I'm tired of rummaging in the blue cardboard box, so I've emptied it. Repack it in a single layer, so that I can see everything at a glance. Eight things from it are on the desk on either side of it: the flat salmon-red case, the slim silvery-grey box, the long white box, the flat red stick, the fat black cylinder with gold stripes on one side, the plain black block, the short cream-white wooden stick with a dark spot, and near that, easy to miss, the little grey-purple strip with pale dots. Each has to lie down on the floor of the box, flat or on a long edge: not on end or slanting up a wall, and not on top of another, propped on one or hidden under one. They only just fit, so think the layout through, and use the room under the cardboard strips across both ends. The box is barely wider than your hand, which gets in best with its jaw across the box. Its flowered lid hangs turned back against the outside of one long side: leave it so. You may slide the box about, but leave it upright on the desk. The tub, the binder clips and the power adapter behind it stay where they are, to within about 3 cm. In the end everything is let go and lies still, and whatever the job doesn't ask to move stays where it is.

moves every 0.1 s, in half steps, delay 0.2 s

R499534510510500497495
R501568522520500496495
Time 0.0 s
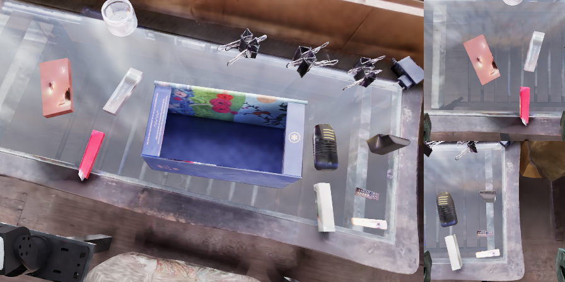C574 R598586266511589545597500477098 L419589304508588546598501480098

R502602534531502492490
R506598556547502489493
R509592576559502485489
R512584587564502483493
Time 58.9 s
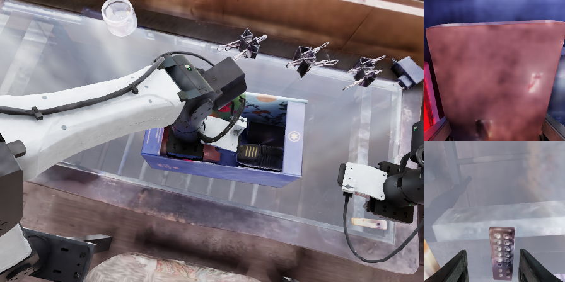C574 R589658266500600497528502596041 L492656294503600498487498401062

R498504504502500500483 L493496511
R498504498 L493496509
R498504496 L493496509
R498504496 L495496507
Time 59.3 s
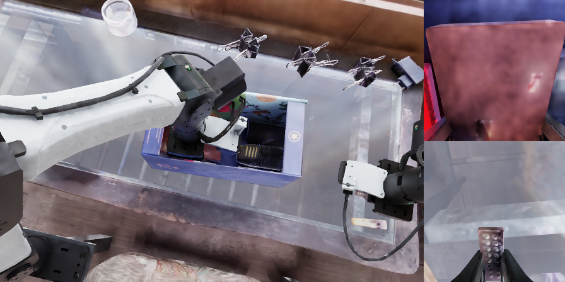C574 R590659268501600500528499596016 L492656294503600498486499401062

R498504496498500502506 L496496504
R498504496 L498496502
R498504496 L498496502502500498514
R498504496 L498496500502500498509
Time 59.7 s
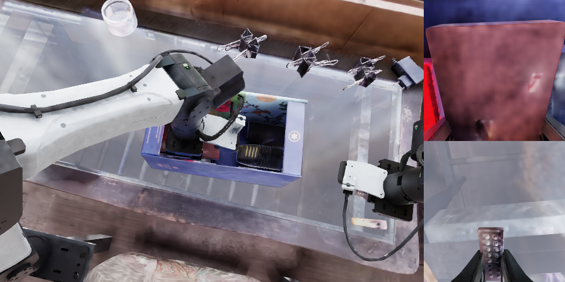C574 R590659268501600500528499596016 L491656295503600499486499401062

R498504496 L500494500500500498505
R498504496 L502496500
R498504496
R498504496
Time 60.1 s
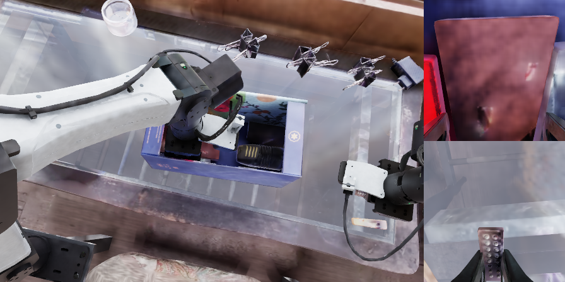C574 R590659268501600500528499596016 L491656295503600500486500401071

R498502498
R494484499
R492466499
R469436510500498502500 L508480499
R448406520502496502500 L514462496
R431386534508496501500 L521432494
R425382533508498501500 L523414487
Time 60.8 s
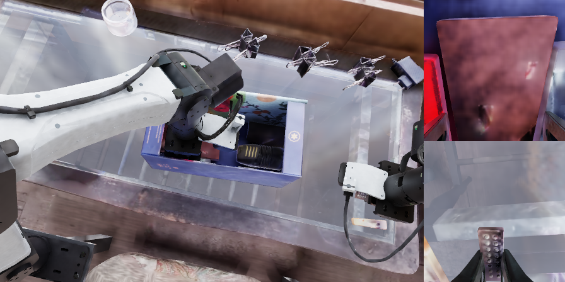C574 R587655268500600497526502596016 L492654296504600500486501401071

R424390521504502504500 L512392483499500494500
R425396515502502504500 L504378479501500488500
R423396515 L484368482504500479500
R421394515502504504500 L472362485503502473500
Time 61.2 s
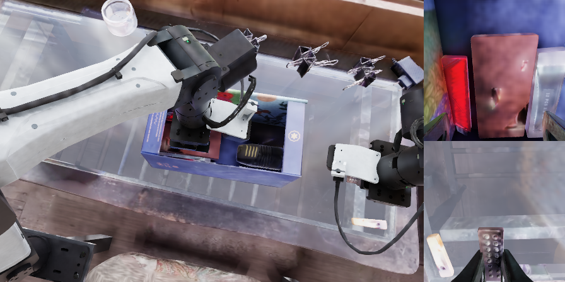C574 R576640274500600501521499598016 L495639297508600502486503401071

R417398517503504506500 L435402491505504469500
R415406518501502506500 L402442503504504467500
R404424521 L378478506502506468500
R392434524498502504500 L385488511506510467500
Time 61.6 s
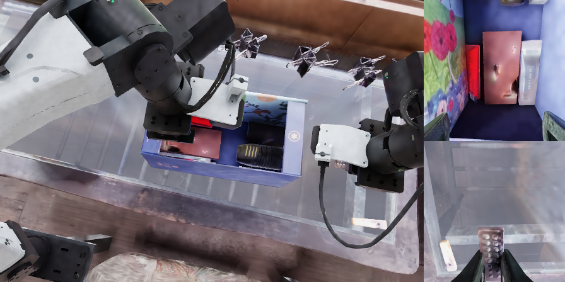C574 R563626279499600505519495598016 L485620296523597506488509401071

R381450532500502504500 L413482516508514465500
R375464536501502506500 L431474514510516467500
R374476539503504506500 L459474509509518471500
R372484541503504506500 L472480503505516477500
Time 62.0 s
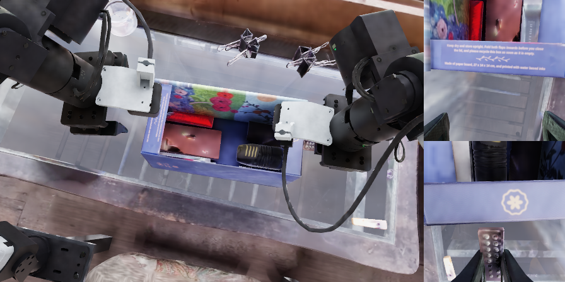C574 R545620285498600504514496599016 L464616298537593510492513401071

R383488529505504506500 L493492495502516486500
R394490524505504506500 L505502491497512490500
R419488511505506506500 L511506489495510494500
R437486509505506506500 L511508491495506494500
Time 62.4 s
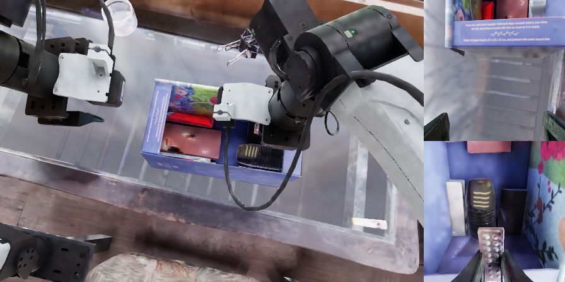C574 R524622292497600504511496599016 L460613300545589512489518402071

R460482503505506506500 L509508493496504496500
R476480503505506506500 L507508493496504496500
R484478500504504504500 L506508495
R486478502504502504500 L506506497
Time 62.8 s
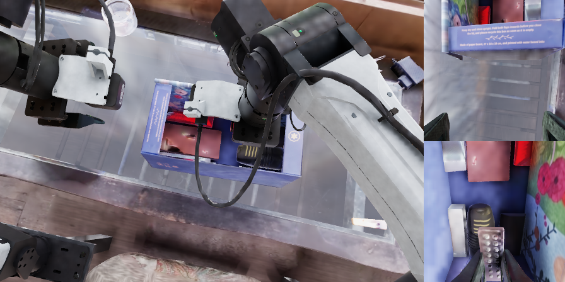C574 R520623293496600504513496599016 L460613299546588510487518402071

R486478502504502504500 L504504500
R486478502505502506500 L502504502
R488482499504502504500 L502504502
R492488499 L500504502
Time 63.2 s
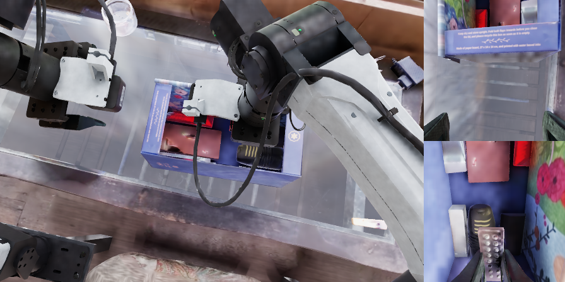C574 R519622293496600505514496599016 L461613299547588509486517402071

R496492498 L500504502
R498492500 L500504502
R502496500
R500496500
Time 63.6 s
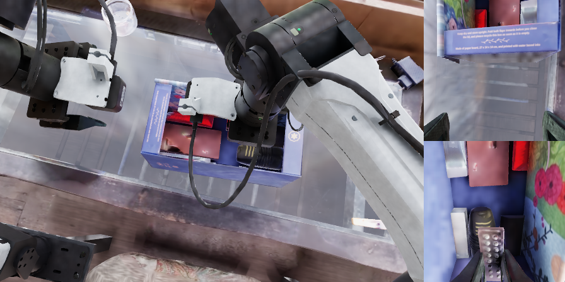C574 R518621292495600505514495599016 L461614299547588508486516402071

R500496500
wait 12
R495530513512500497500
R491562527521500494500
R492588539529502489500
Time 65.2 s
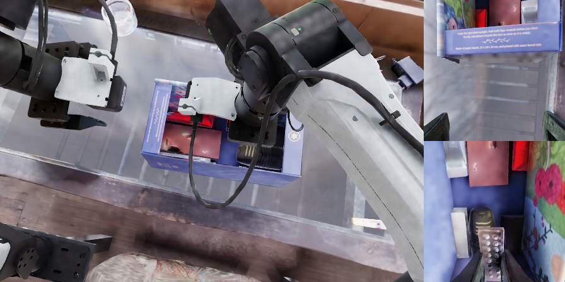C574 R518621293495600506514494599016 L461614299547588509486517402071

R492598555535502488500
R498592571541504489500
R503584576545506491500
R502574570542504493500
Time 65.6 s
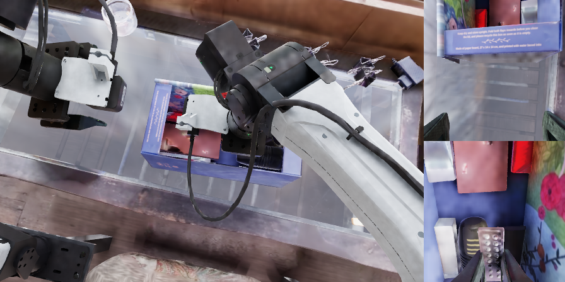C574 R517636294501599515512485598016 L461614299547588509486517402071

R499570561536504494500
R495564547526502497500
R496568535518502498500
R499568524510502497500
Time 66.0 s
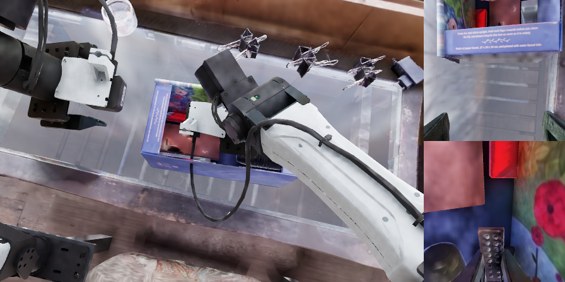C574 R518646300503596529513470595016 L461614299547588509486517402071

R502568516505502493500
R503558510501502494500
R507546505501502492500
R506538503499502492500
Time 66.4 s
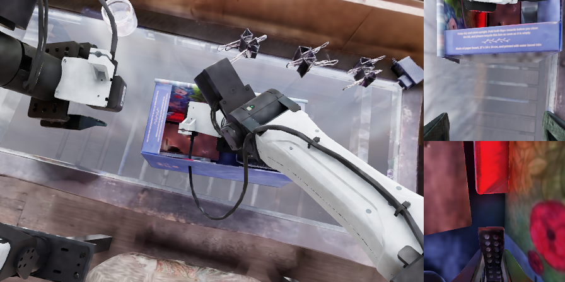C574 R517651303502594534514466593016 L461614299547588509486517402071

R508536501499502492500
R508538499497502492500
R508536499497502492500
R508534497497500492514
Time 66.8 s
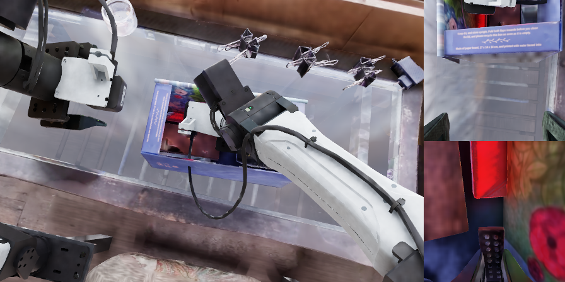C574 R517651304502594535514465593016 L461614299547588508486517402071

R508522497499500494509
R504508500500500498505
hold
hold
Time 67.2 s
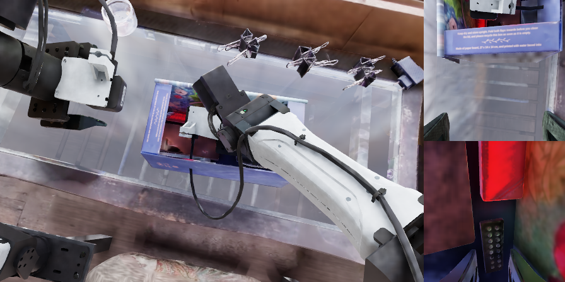C574 R518656303505594533513466593025 L461614299547588508486517402071

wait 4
R499480494
R498460486
R496434466480500504500
R490408451463500508500
R488380445449504514500
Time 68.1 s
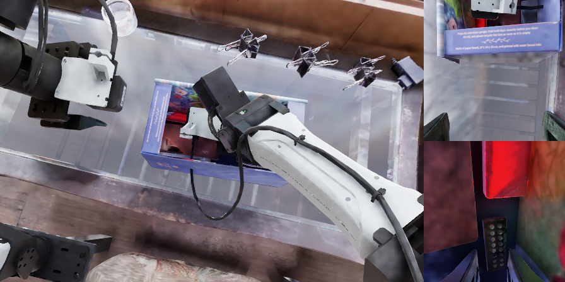C574 R519655301507595530512469594025 L461614299547588508486517402071

R494380430439508515500
R513386424447526510508
R532390424456544505509
R557396421470560503514
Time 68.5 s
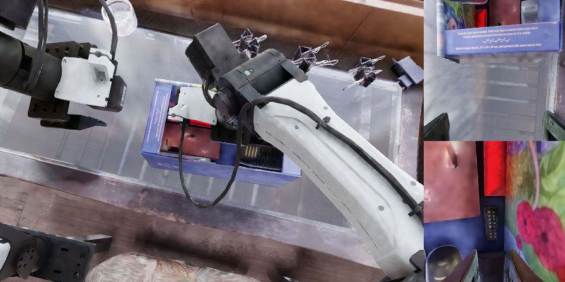C574 R514632299497599514519487597030 L461614299547588509486517402071

R574398423480570504509
R607430413482574502512
R626450407486574504508
R634474404488570501512
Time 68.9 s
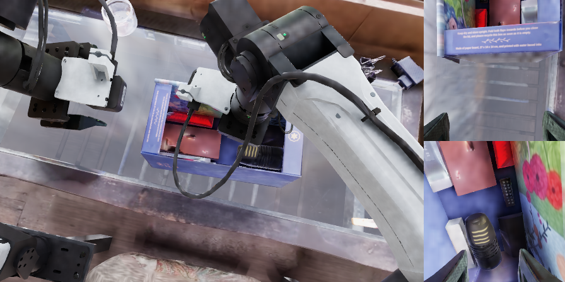C574 R525621290499600506548495587046 L461614299547588509486517402071

R629486411490568501508
R622492420494566503512
R618496424496564502508
R616510426500564504512
